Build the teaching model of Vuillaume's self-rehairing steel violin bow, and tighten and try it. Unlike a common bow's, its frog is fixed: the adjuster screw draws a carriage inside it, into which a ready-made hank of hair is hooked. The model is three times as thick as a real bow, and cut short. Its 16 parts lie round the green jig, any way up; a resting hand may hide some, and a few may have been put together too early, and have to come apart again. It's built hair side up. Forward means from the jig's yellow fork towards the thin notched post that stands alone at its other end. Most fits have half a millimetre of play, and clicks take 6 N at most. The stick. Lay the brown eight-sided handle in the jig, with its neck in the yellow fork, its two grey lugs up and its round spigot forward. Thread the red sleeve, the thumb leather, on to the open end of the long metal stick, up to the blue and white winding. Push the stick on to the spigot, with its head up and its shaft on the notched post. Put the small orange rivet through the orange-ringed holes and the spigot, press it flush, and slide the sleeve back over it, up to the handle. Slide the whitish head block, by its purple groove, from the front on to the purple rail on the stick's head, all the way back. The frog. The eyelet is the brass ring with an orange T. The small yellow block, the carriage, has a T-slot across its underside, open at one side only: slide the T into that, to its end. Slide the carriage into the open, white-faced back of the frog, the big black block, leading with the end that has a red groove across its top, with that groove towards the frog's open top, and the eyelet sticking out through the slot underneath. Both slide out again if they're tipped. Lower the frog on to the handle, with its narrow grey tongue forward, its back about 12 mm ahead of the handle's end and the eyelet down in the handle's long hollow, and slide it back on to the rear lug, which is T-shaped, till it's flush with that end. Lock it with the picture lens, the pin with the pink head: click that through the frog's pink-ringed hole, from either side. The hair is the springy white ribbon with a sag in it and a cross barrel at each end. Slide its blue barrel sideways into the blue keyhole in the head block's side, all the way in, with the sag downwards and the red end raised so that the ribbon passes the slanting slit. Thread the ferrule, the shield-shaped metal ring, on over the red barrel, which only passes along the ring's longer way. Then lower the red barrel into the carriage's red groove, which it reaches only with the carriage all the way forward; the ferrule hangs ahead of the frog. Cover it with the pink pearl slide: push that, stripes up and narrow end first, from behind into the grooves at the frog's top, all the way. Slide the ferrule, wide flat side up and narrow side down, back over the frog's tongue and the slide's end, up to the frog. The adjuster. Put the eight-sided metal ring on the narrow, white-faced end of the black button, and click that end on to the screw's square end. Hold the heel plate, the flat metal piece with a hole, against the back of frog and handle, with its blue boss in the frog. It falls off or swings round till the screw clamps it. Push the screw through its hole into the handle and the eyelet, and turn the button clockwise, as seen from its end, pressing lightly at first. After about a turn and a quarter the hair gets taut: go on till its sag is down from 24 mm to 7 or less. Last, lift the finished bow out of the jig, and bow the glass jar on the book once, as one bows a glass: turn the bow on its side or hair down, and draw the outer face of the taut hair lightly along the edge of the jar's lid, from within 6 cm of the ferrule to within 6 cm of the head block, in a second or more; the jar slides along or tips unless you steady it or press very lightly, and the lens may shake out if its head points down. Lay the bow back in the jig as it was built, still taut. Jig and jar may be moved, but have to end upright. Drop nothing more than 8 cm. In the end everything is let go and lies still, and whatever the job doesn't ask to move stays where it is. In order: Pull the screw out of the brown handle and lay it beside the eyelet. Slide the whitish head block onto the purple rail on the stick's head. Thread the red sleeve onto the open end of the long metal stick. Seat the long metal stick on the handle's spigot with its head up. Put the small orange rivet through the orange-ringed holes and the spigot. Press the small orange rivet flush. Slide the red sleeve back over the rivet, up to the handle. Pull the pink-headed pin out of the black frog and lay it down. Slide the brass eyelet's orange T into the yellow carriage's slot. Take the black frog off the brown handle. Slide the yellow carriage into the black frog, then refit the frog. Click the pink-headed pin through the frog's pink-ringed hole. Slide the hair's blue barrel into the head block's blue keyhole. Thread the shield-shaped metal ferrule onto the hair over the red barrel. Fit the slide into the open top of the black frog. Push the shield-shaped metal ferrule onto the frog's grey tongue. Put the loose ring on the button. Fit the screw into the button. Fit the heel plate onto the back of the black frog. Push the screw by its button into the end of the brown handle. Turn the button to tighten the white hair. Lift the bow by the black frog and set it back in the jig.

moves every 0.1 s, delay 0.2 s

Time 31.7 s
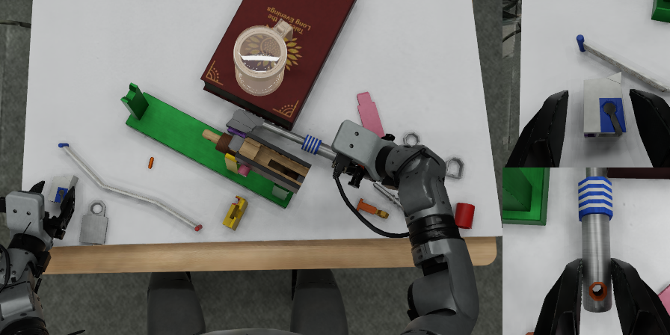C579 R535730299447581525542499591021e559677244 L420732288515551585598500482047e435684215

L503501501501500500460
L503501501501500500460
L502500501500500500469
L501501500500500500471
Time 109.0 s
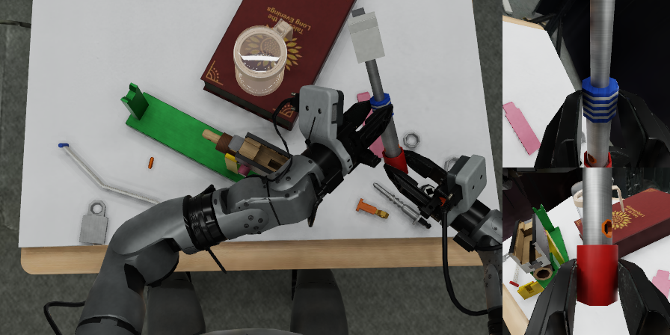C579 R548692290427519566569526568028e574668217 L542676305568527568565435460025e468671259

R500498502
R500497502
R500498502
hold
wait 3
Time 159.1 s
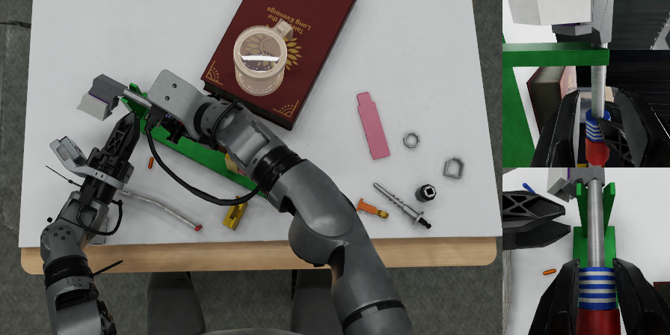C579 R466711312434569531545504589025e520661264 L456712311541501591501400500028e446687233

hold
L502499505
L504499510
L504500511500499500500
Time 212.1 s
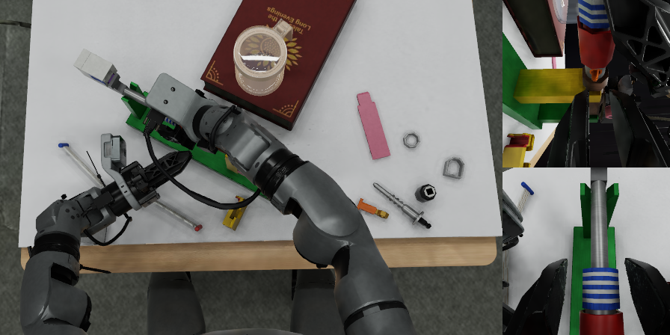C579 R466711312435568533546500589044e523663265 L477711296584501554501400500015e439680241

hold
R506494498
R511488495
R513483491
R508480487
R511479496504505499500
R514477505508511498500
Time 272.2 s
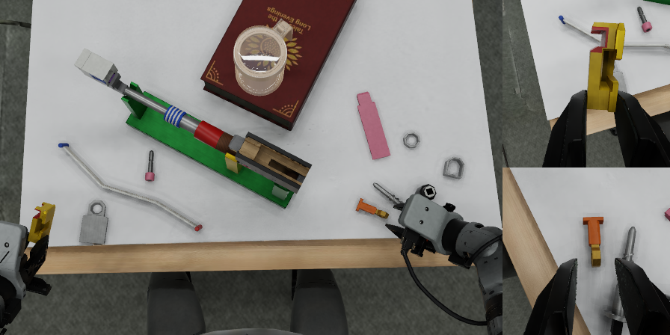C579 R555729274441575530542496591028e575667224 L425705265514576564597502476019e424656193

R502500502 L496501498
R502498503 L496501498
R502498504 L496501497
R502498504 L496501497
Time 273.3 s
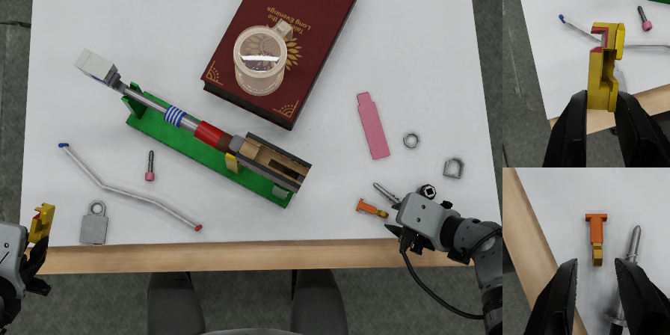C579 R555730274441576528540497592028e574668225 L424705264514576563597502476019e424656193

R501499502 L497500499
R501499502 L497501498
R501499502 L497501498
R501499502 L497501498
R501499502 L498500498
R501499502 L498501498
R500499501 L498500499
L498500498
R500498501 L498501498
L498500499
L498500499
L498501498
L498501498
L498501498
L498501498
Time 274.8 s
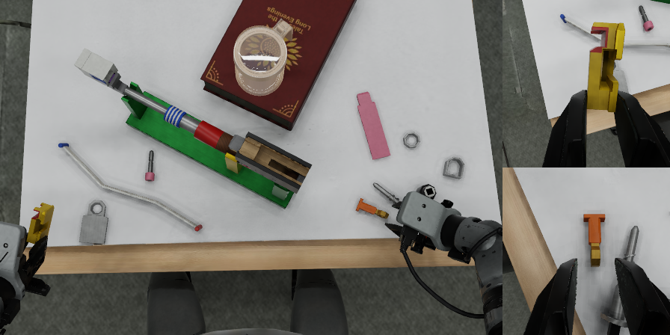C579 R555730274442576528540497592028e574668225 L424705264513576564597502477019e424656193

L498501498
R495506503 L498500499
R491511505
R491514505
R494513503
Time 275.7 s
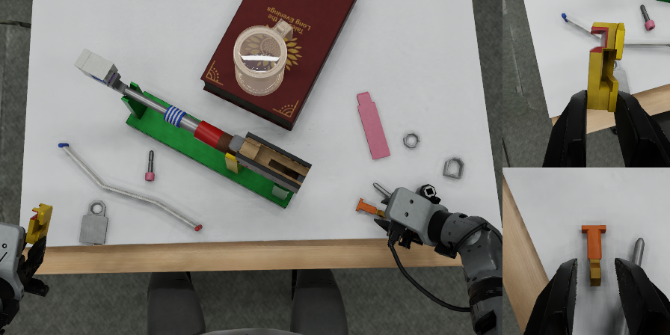C579 R552734277441576528540497591028e572671228 L424705264513576563597502477019e424656193

R495507502
R495506502
R496506502
R497504501
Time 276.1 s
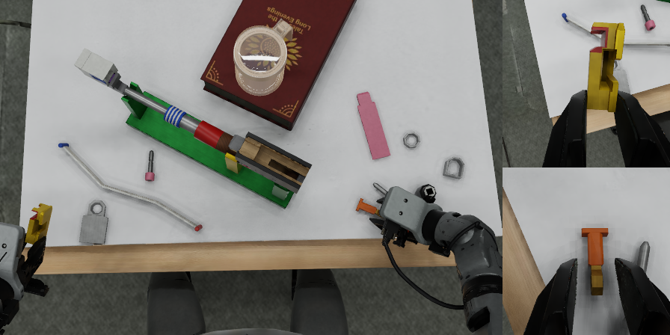C579 R550736277441576528541497591028e571673229 L424705264513576563597503477019e424656193

R498503500
R498501500501499500471
R498501500501499500471
R498501500501499500486
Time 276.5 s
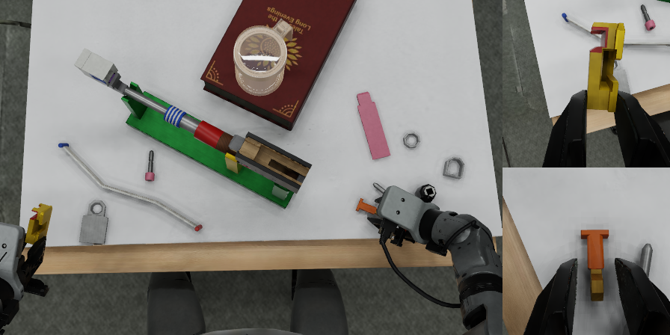C579 R550737277442576528541497591014e570673229 L424705264513576563597503477019e424656193

R499502499500499500489
R498502499500499500489
R498502499500499500489
R498501500
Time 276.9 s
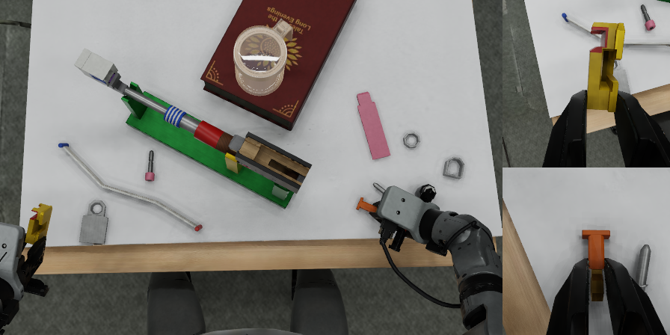C579 R550737278441576529541496591011e570673229 L424705264513576563597503477019e424656193

R498501499
R498502499
R498501500
R498501499
R498501499
R498501499
R498502499
R499502500
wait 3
R499501499
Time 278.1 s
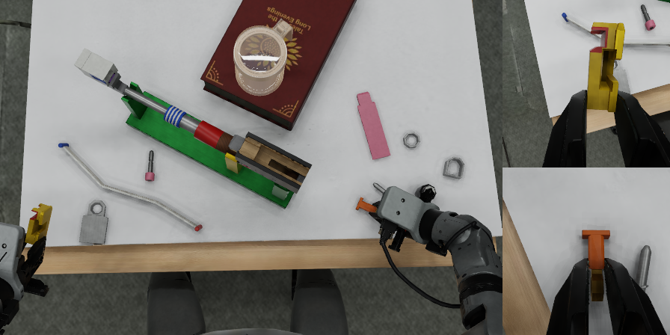C579 R550737278441575529540496591011e570673229 L424705264513576563597503477019e424656193

hold
hold
hold
hold
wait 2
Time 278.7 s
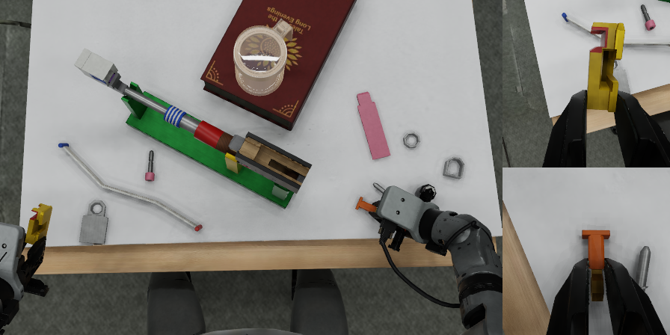C579 R549737278441575529540496591011e570673229 L424705264513576563597503477019e424656193

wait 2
R500488499
R500476499
R492467500495502507490
R482464504492504515490
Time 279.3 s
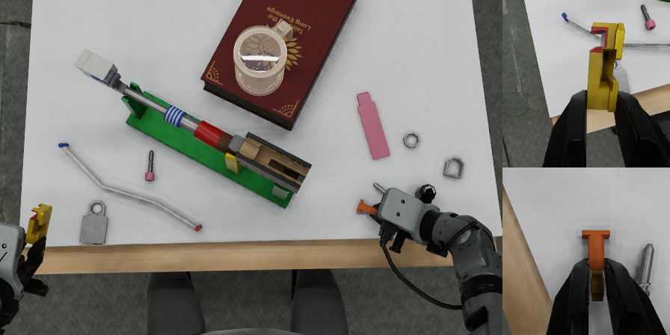C579 R551735275442577526539498592011e571672228 L424705264513576563597503477019e424656193

R477466501489505519490
R477467499488505519490
R475467498487505519490
R474468497487505519490
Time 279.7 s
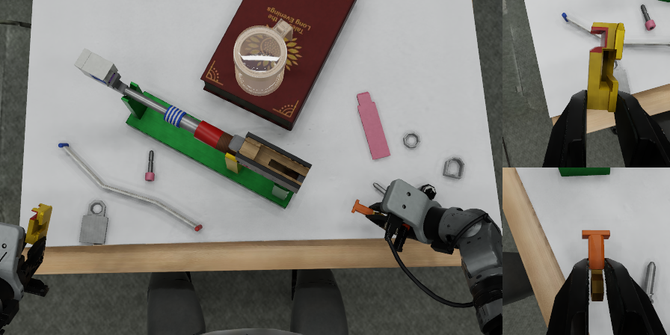C579 R544724275431569520542516589011e574667227 L424705264513576563597503477019e424656193

R473468497487505519490
R472468497488505519490
R471470496487505519490
R471470496487505519490
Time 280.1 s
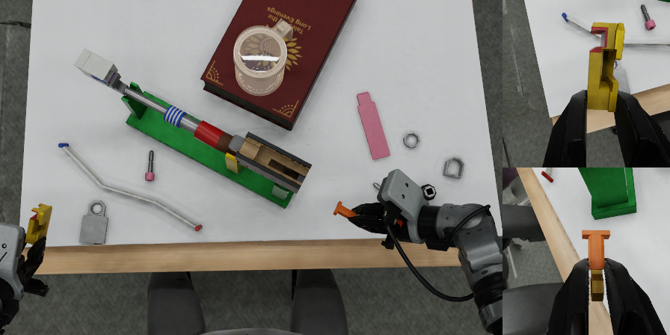C579 R536716273420558514541537583011e575666227 L424705264513576563597503477019e424656193

R471471496487505519490 L501500501502506503490
R470471497488505519490 L502499501504513505490
R471472497488505519490 L503498503509517503490
R472472497487505519490 L505498505512518498490
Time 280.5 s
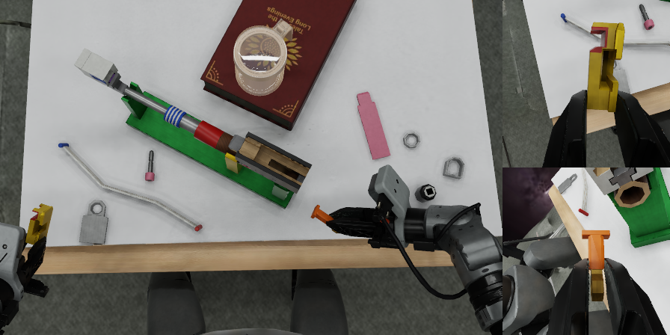C579 R525706270409539510535561571011e575666227 L424705264515575564596505472019e424656193

R473473497487505519490 L508497508514518495490
R473473497487505519490 L510497508514518494490
R475474498487505519490 L514495510514517494490
R476474499487505519490 L517495510514517494490
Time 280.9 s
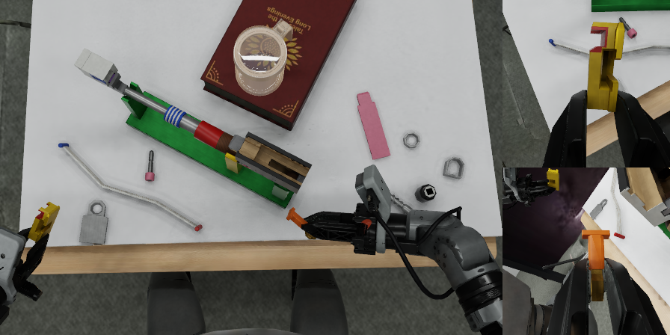C579 R517700268403524510525577559011e574668226 L426704266530566569589507455019e425658193

R479474500487505519490 L523494513515517493490
R480474500487505519490 L526494515515516493490
R483475501488505519490 L532493516515515493490
R486476502488504519490 L536493516514514494490
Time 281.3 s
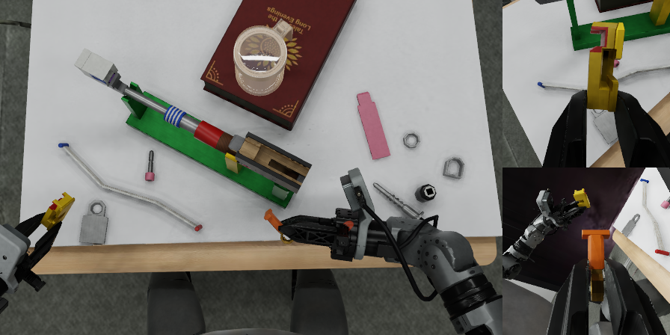C579 R509693267401505514511589544011e571672225 L432702271549549572579510440019e426664196

R491482502492503513490 L528495510510510496490
R494485503492503512490 L529495509509509496490
R495485503492503512490 L534494511510509496490
R495484503491503513490e488512494 L538492513511510495490
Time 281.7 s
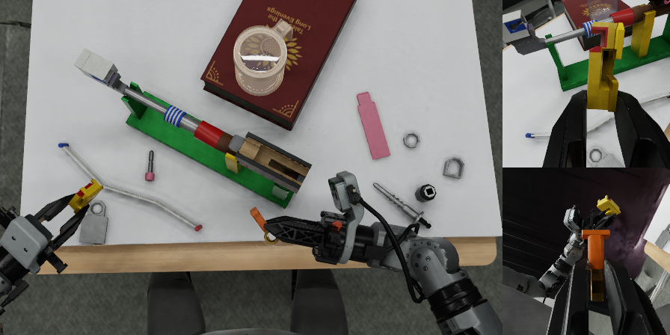C579 R504687267402490519496595531011e569676224 L442699277562534571571515431019e427671201

R497489503494502509490e489511494 L541492511511509495490
R500492504498502505490 L544491510511509495490
R502495503 L546491509511509496490
R501496502 L534493505508507497490
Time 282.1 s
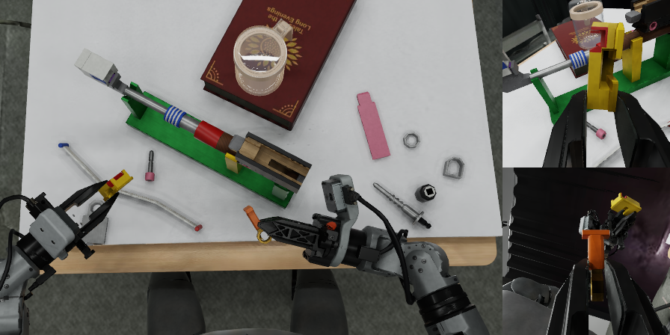C579 R503684268404481522486596523011e566679222 L455697282570520568565521427019e430677205

R500495502 L534493503507507496490
R500495502 L539492503507507494490
R500495502e493506498 L547489504508507493490
R500495502e492507497 L535492502505506495490
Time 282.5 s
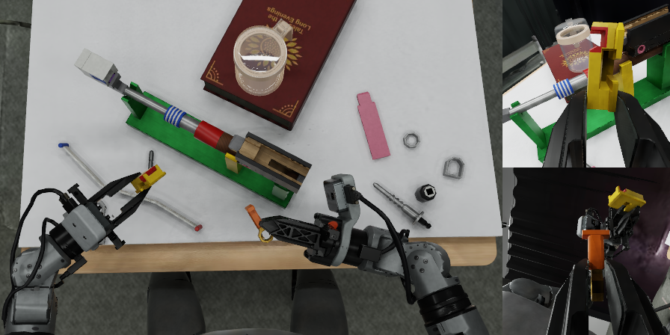C579 R503685268404481523486596523011e565679222 L465696284574513565562524425019e433681208

R501497502 L535492499505506495490
R502498502 L540492499505506494490
R501497502 L548490498507507492490
R500496502 L536491497506506494490
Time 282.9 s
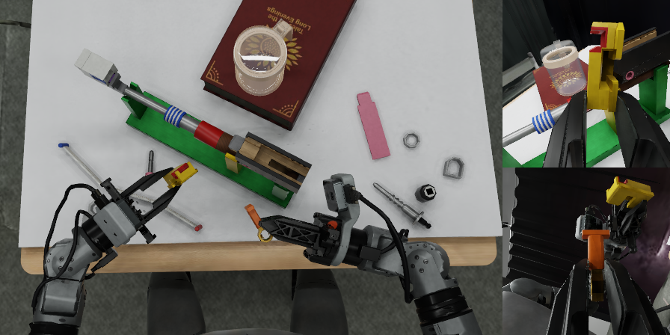C579 R503684268405480523485596523011e564680222 L476694285578505562560524424019e437685210

R500497502 L535491494506507494490
R500496502e494505498 L537493493505507494490e511506508
R500496501e493506498 L541491493506507493490
R501497501 L537492493505506494490
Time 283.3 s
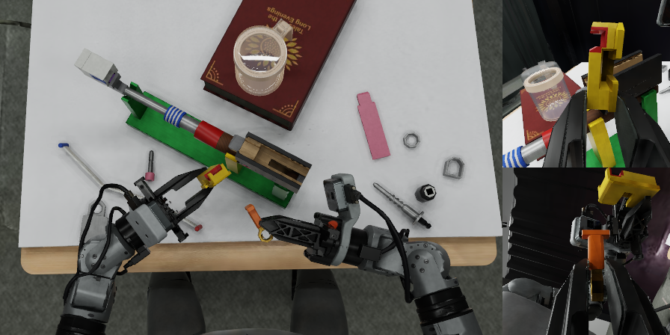C579 R503684268405480523485596523011e564681221 L490692284581495558557525422019e443688213

R501498502 L530491491506506493490
R500497502 L525490490506507494490
R500496502 L521490490506507494490
R500496502 L519490490505506494490
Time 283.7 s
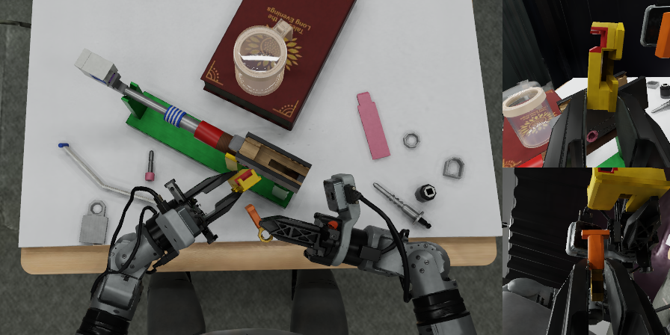C579 R503684268405481523486596523011e562682221 L498691283583487554555525421019e447690214

R500496502 L517491491504505495490
R500496502e494505499 L516491492504505495490
R500495501e493505499 L515491492504505495490
R501496502 L515491492504505495490
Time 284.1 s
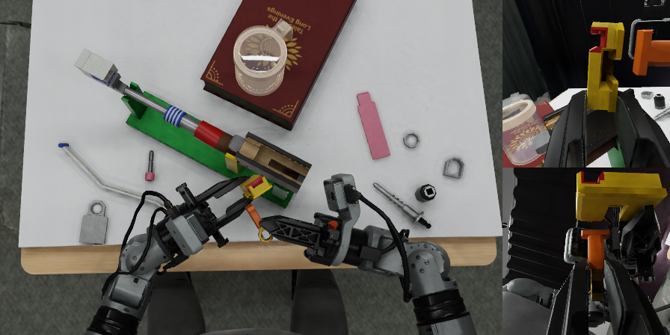C579 R503684268405481523486596523011e562682221 L501690281584482551554525420019e449691215

R501497501 L514491492504505496490
R500496501 L512492494503504497490
R500496501 L510492495503504498490
R499496501 L509492495502503498490
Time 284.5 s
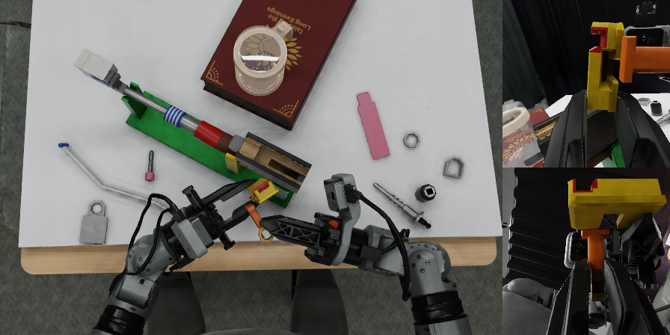C579 R503684268405481523486596523011e561683221 L503689280585479549553525419019e450691215

R499496501 L509493495502503498490
R499496501 L508493496502503498490
R500496501 L508492496502503498490
R500496501 L508492496502503498490
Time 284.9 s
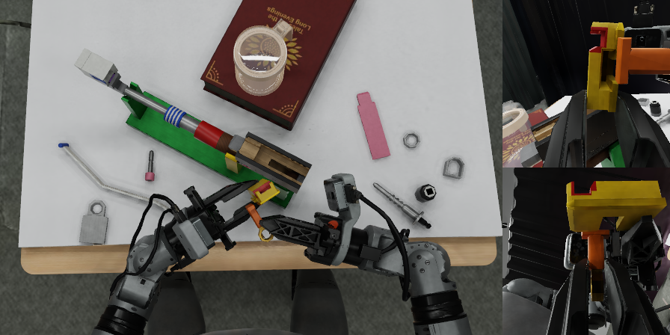C579 R503684268405481523486596523011e561683221 L504689280585479548553525419019e450691215

R500496501 L508492496502503498490
R500497501 L508492496502503498490
R500497501 L508492496502503498490
R500497501 L506494497502502498490
R500496501 L504496498
R500496501 L502498499
R500497501
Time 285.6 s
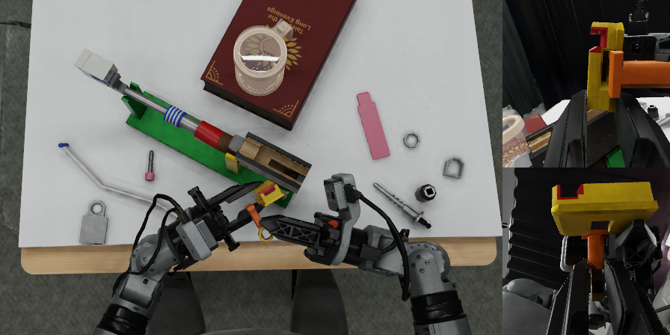C579 R503684268405480523486596523011e561683221 L506688279585477546551526418018e451692216

R500497501
R500497501
R500497501
R500497501
R500497501
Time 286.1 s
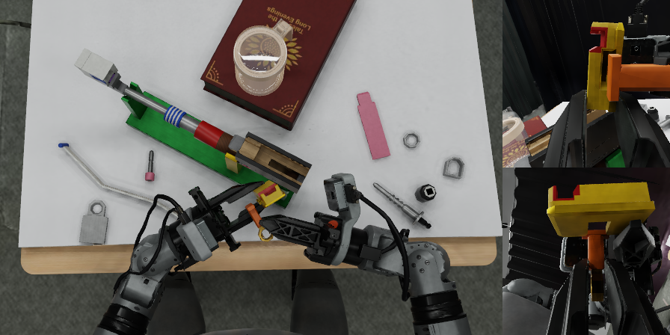C579 R503684268405480523486596523011e561683221 L506687279585476546551526418019e451692216

R500497500
R500498500
hold
hold
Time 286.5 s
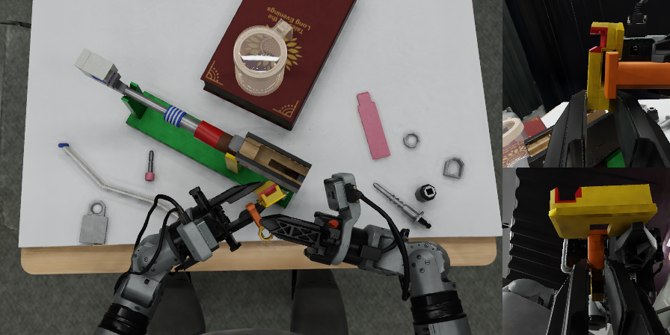C579 R503684268405480523485596523011e561683221 L506687279585476546551526418018e451692216

hold
R502499501
R504500502501500501490
R506501503
R507504504502501499490
R505504503
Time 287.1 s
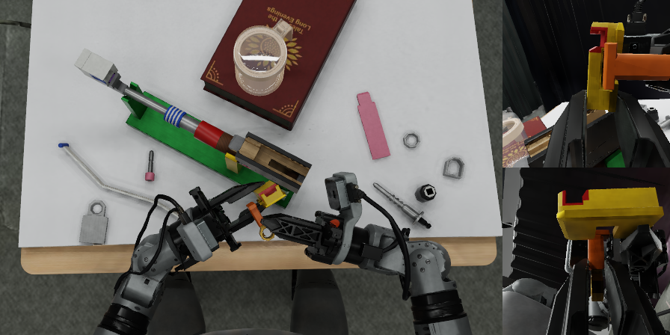C579 R504683269405477523483596524011e561683221 L506687279585476546551526418018e451692216

R503503502
R501502501
R501502501
R501502501
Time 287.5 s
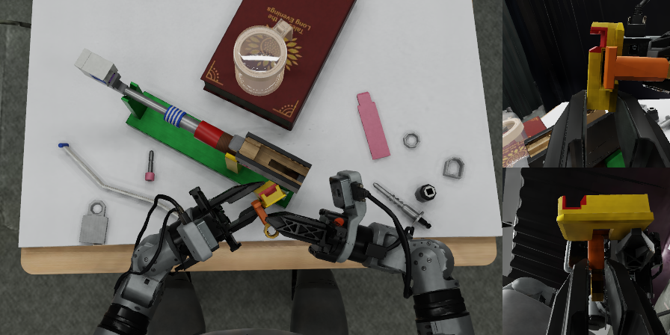C579 R505683269405477523483595525011e561683221 L506687279585476546551526418018e451692216

R501502501
R501502501
R501502501
hold
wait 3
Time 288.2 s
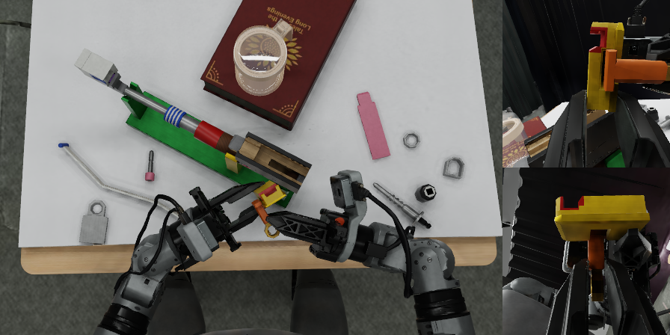C579 R505684269405478523484595526011e561682221 L506687279585476546551526418018e451692216

hold
R500501500
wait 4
R501500501
R503500502
R504500502
R504500502
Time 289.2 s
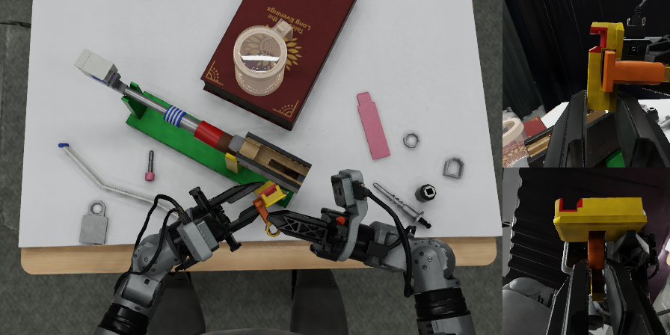C579 R506684270405478523484595526011e562682222 L506687279585476546551526418018e451692216

R503500501
R502500501
hold
hold
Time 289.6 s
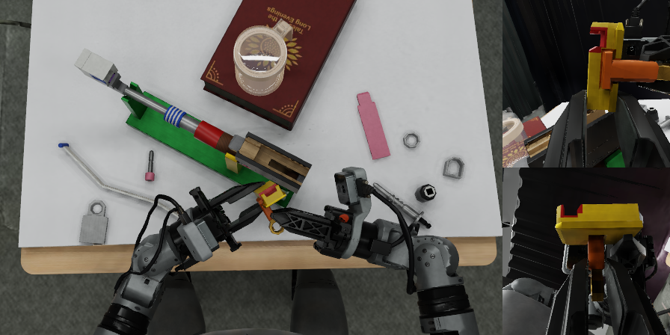C579 R506684270405478523484595526012e562682222 L506687279586476546551526418018e451692216

hold
R503500502
R505500503
R506500503
R506500504
R507500504
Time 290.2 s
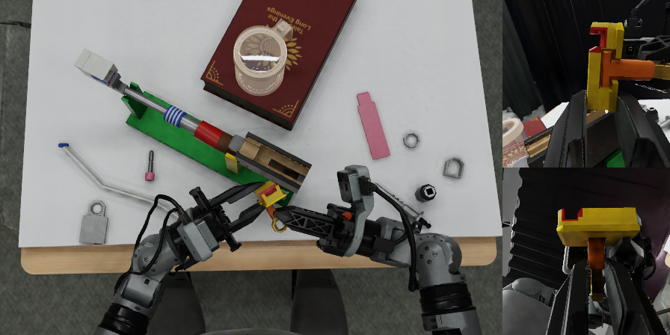C579 R508684271405478523484595526012e563681223 L506687279586476546551526418018e451692216

R507500504
R504500502
R503500502
R502500502
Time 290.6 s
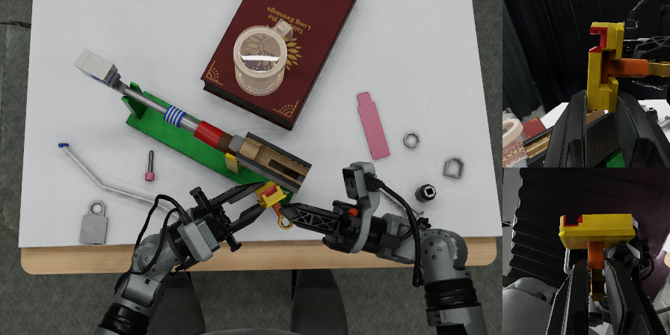C579 R509684272405478522484595525012e563681224 L506687279586476545551526418018e451692216

R502500502
R502500502
R502500502
R502500502
R502500502
R502500502500501500514
R502500502500501500510
R501500501500501500507
R498500498 L501500498
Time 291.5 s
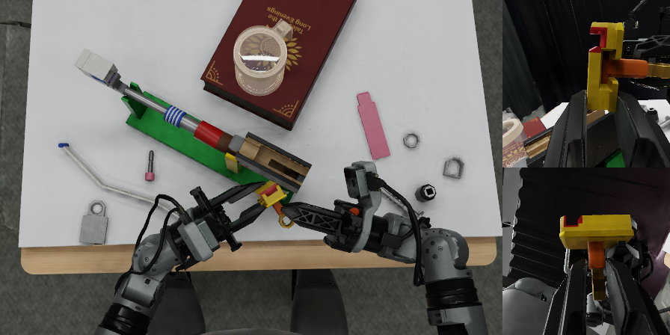C579 R510684273405479524485595526021e564681224 L506687279585476547552526419018e451692216

R498500498 L501500498
R498500498
R498499498
R498499498
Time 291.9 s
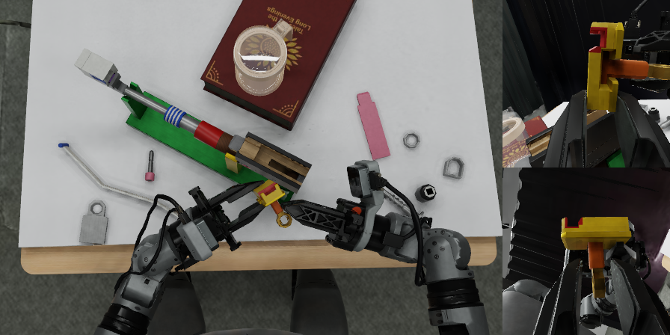C579 R510684273406478524485595526021e564680224 L506687279585476546551526418018e451692216

R498499498
R498499498
R498499498
R498500497
R498500498
R498500498
R498500498
R498500498
R498499498
R498500498
R498500498
R498500498
R499500498
R499500498
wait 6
R506502498
R513504497
R519506496
R521507497
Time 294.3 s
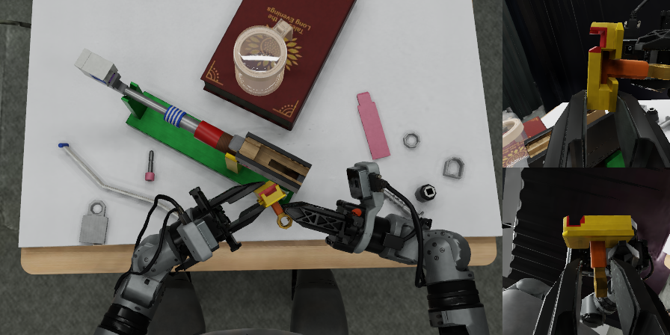C579 R512684272405477523484595526021e565680224 L506687279585476546551526418018e451692216

R515499495504499493532 L490500507498493503490
R509492492508497486532 L481499514496486506490
R503485493511496483518 L474500519495481510490
R501482495512496483500 L473500520495480511490
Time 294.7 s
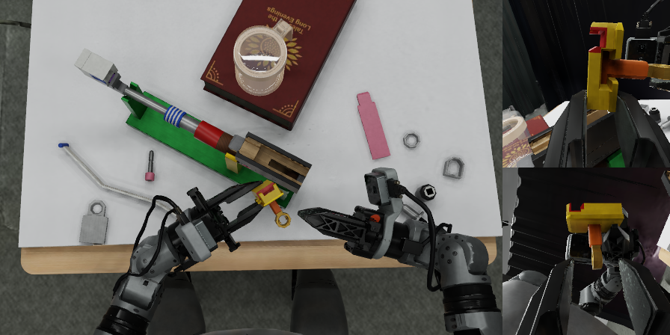C579 R517685270404482522488596527042e568677223 L504687280584477550555525420018e450691215

R499485498512497483500 L473501520494480512490
R498487500512497483500 L473501520494480512490
R496489503512496483500 L473502520493480513490
R495489505513496483500 L473504519493480513490
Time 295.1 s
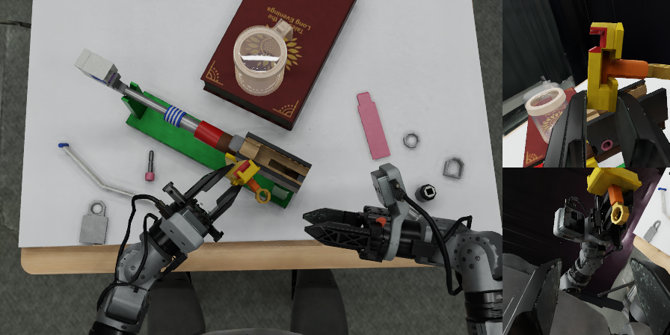C579 R517680267401504514509591540052e572671223 L494687287570492571570528434018e449690210

R494492507512496483500 L473505518492481514490
R494493508512497483500 L472505517492481514490
R493496510511497483500 L472505517491481515490
R492499510510497483500 L472505516491482515490
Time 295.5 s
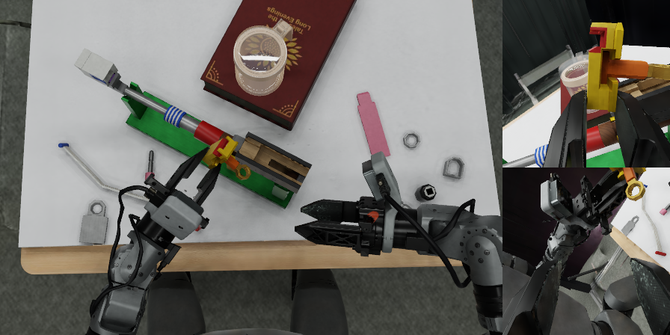C579 R514677269403523511525580555052e574667228 L486688293553509584578534447018e449690210

R491501512510496483500 L472507515490483515490
R491503513510496482500 L472508514489484516490
R492506515510497482500 L471509513488485517490
R493508515510497482500 L471510512488485517490
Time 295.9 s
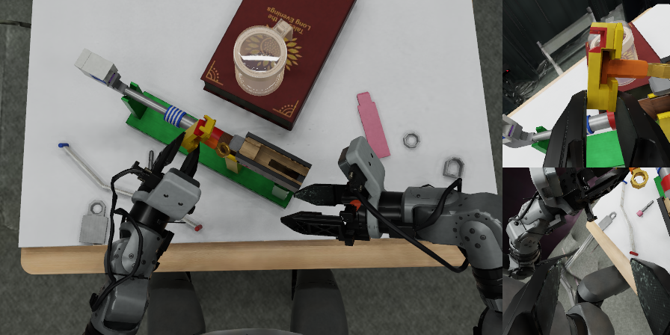C579 R511676272409540509536567565052e574663236 L478689298536524590580542457018e449691215

R494510517510497482500 L469512511488487518490
R494512518510497482500 L468512511487489519490
R495515520510498482500 L467514510488492521490
R497517522511499482500 L467515508488495521490
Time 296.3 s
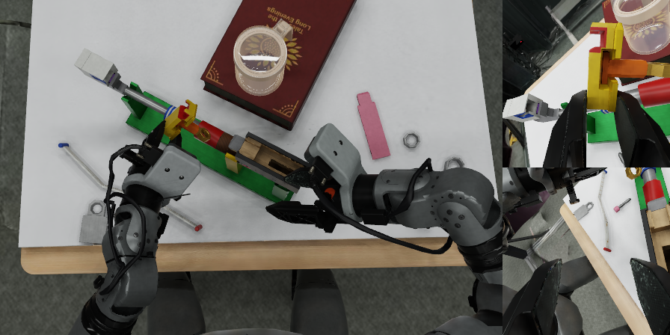C579 R507678277419558510544548576052e572659246 L471692302518541589575552460018e447689226

R498518523511499482500e487489520 L469514506491501521490
R500518524512498481500e486489519 L472510505494506520490
R501520524512498482500 L478507503499511518490
R502522524512498482500 L483504502502514515490
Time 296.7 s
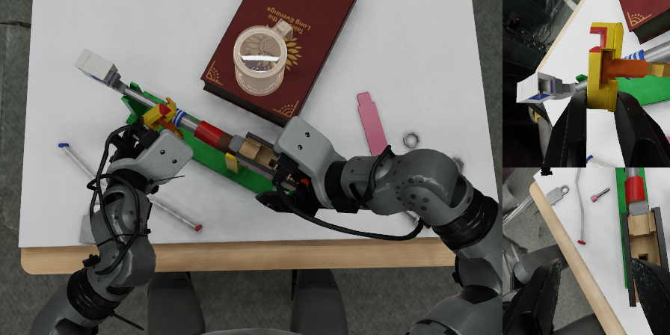C579 R504685282434574514547526584052e566657254 L460698304505557582558565451018e438683232

R505524525513498481500 L486501501505516513490
R507524526514498481500 L486496502508517512490
R507514520510500488500e493492508 L488494501510518511490
R504504514506501494500e499490504 L489493501511518511490
